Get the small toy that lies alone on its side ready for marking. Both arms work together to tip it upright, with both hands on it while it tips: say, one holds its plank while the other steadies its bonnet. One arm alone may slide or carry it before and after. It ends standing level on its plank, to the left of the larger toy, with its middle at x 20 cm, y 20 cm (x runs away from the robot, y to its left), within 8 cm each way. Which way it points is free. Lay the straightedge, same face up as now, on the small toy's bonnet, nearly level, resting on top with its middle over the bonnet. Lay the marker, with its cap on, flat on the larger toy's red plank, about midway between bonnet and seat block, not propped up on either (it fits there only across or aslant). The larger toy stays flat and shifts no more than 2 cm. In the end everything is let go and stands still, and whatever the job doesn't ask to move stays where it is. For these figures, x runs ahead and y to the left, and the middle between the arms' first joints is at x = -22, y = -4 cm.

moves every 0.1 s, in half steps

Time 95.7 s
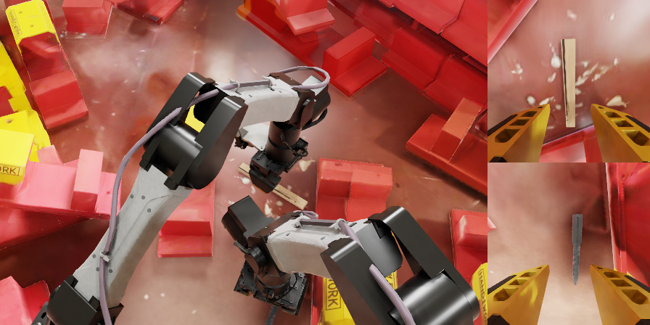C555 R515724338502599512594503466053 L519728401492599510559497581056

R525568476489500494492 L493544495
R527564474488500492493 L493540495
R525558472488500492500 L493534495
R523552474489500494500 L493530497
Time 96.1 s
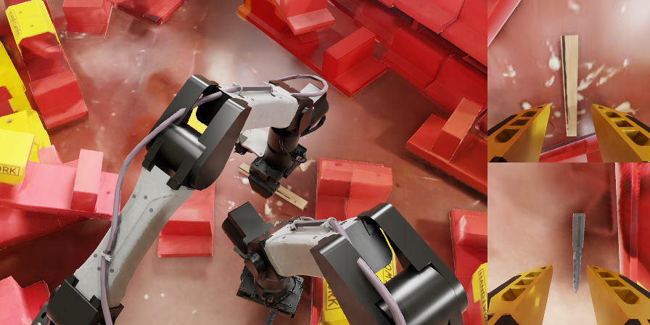C555 R515728338502599512594502466045 L519732401492599509559497581056

R525548474489500494500 L493528497
R525548474489500494500 L496528499
R525548472489500494500 L494528499
R525550472489500494500 L496528499
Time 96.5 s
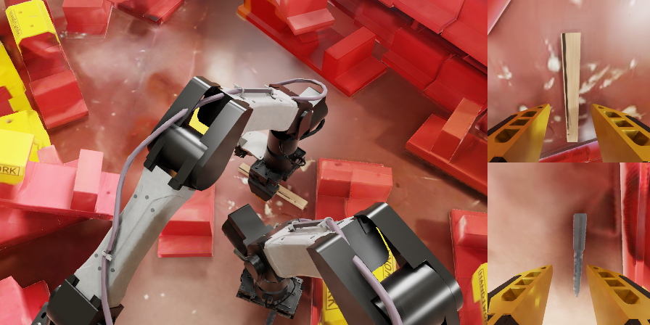C555 R515730338502599512594503466045 L519735401492599509559497581056

R525548472488500492500 L496526499
R525544472489500494500 L494522499
R523540474489500494500 L493520497
R523538474490500494500 L494518499
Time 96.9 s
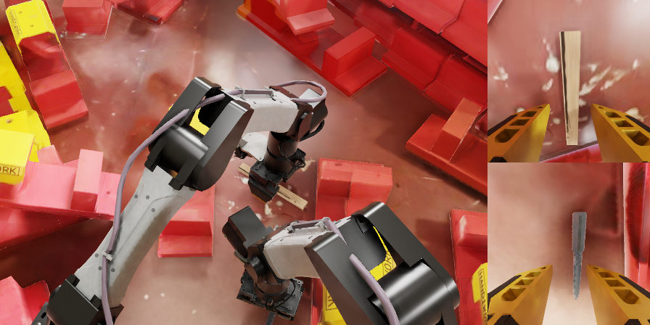C555 R515731338502599512594502466045 L519736401492599509559497581056

R523538474490500494500 L494516499
R523538474490500494500 L496516499
R522530477490500494500 L496516499
R512516489495500497500 L496512501
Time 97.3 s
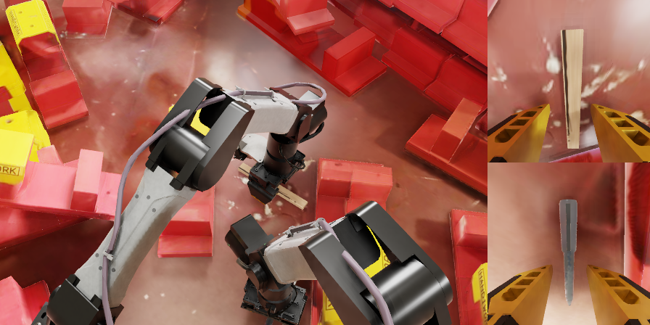C555 R517734335504600508594499466045 L518737400492599509559498581055

R506506499 L498508500
R506506499 L500506500
R506506499 L500508498
R506506499 L500508498
R506506499 L500508498
R506506499 L500506498
R506506499 L500506500
R506506499 L500506500
R508506498 L498506500
R506506499 L498506500
R505506497498500498495 L498506500500498500495
R506506499498500498495 L498506500500498500495
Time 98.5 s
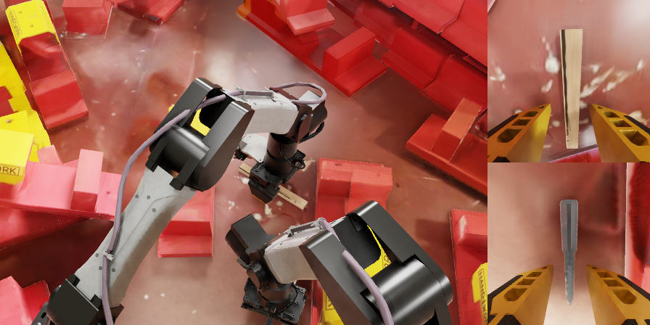C555 R517735335504600508594499466043 L519737401492599509559497581053

R507506496498500498492 L498506498498498502492
R507506496498500498492 L497506497498500502492
R507506496498500498492 L495504495498500502492
R505506495500500498492 L492504493497500503492
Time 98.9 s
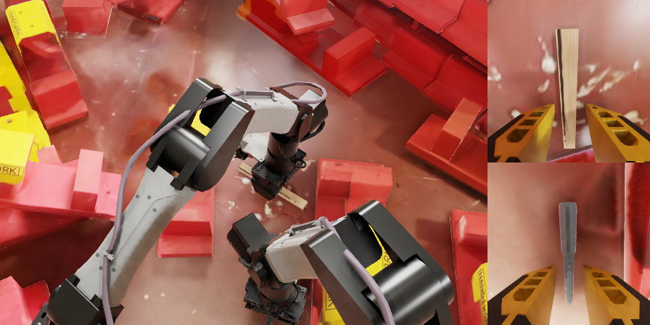C555 R517735335503600508594500466030 L519737401492599510558496581040

R503506495500500498492 L492504493497500503492
R503506495498500498492 L494504493498500502492
R503506493498500498492 L495504495498500502492
R503506493498500498492 L494504493498500502492
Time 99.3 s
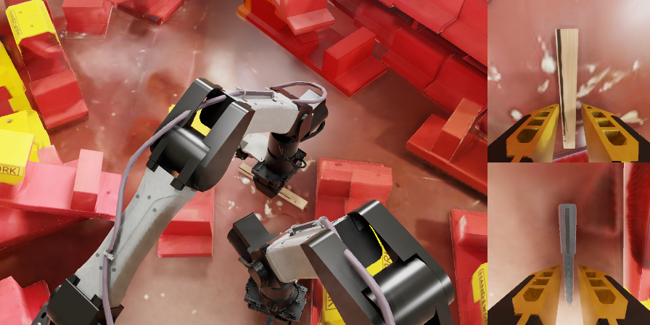C555 R517735335504600508594500466018 L519737402492599510558496581028

R503506493498500498492 L494504493498500502492
R503506493498500498493 L494504493498500502492
R503506493498500498494 L494506493497500503492
R503506493498500498494 L494504491497500503492
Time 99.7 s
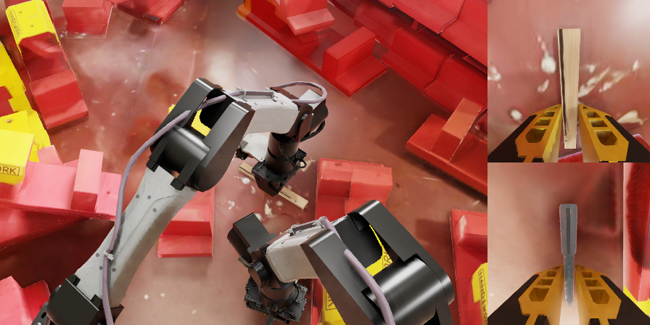C555 R517735336504600508594500466013 L519737402493599510558496581019

R503506493498500498495 L495504495498500500492
R503506493498500498506 L495504495498500500495
R503506493 L494504493498500502495
R502472491 L496474491498500502506
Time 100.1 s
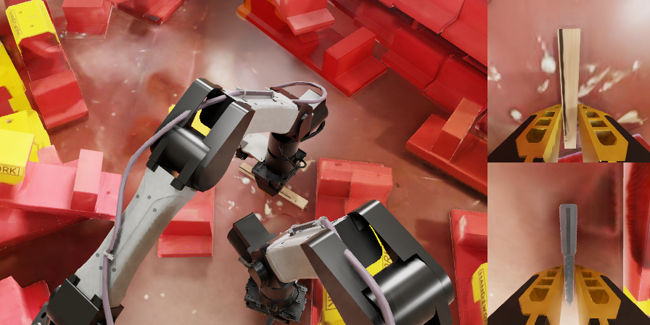C555 R517735335504600508594499466012 L519737402493599510558496581019

R499436488 L498442490
R496394493500504500500 L494406493498506500500
R481356514510510506500 L499370506503512497500
R467324536519518512500 L501334533512526489500
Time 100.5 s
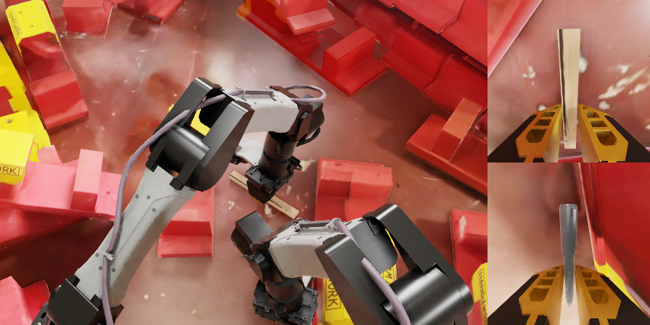C555 R522727328511599497593488466013 L514735395484599499558510581019

R461362547524516515500 L515342552520524481500
R463408545524512515500 L526368556524518480500
R472398531519516510500 L513362550521524483500
R476358524514522509500 L492348547517536486500
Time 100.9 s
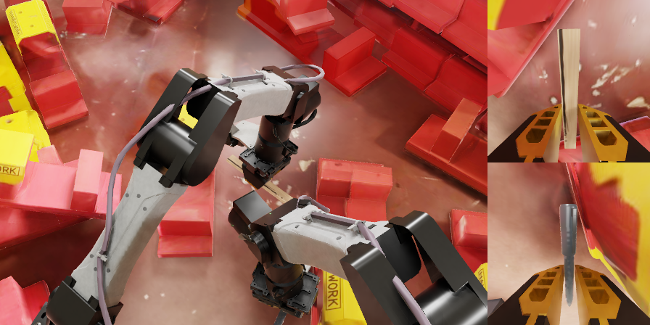C555 R522713329512599497590488459013 L511724396486599499567510574019

R469366535521520514500 L499354553521532483500
R463398545528514516500 L514370556524522480500
R473388528521516512500 L503366551521530483500
R487376525514522509500 L482378547517536486500
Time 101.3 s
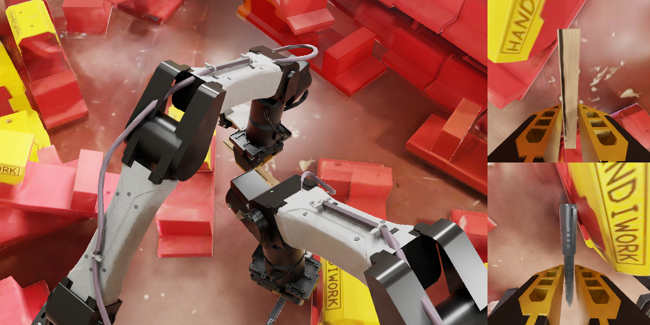C555 R521701331512599497587489452013 L507715399488599500575509565019

R487358544521530512500 L468378560521540483500
R489364552525532513500 L463384563523540483500
R509390561523538511500 L454400559521544485500
R528414570523544509500 L444418553518548488500
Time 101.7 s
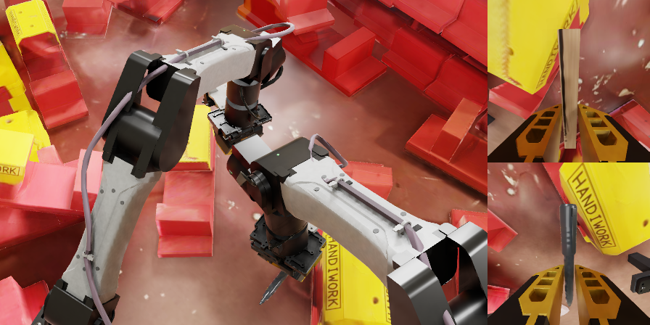C555 R522688337510599499579491440013 L498709406492600502585506553019

R528432563520540508500 L455426547516544488500
R534450564516540507500 L451426548516546490500
R537464568511542506500 L448422552520548489500
R534468562511536504500 L455422549520542489500
